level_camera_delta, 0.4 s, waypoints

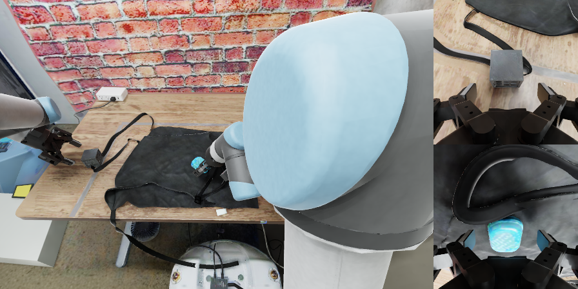R -51 615 463, -38 87 32, -65 0 -76, 85. L -550 589 503, 57 82 10, 19 -1 -98, 85. Camera 654, -1 73 68, 100 1 0

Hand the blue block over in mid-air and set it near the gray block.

R493513507500500500501 L467448495501500500501
